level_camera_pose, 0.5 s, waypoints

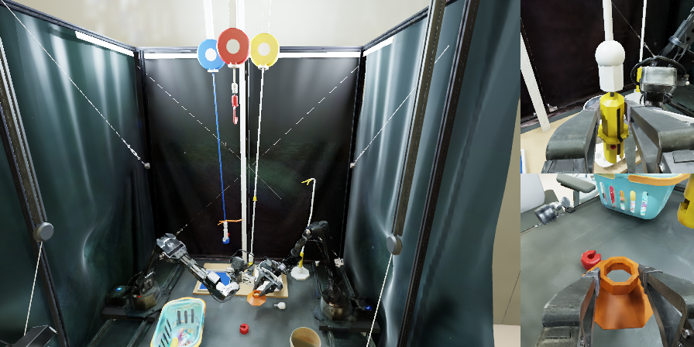R -7 908 1018, -72 23 -65, -67 0 74, 38. L -40 782 1055, 50 -3 86, 86 1 -50, 20. Camera 1026, 0 28 96, 100 -1 0
R498727505428523435433500574038 L490696514550497586586501450020

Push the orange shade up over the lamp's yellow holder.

R492721511421522443441500581000 L490697512551497586586502449000
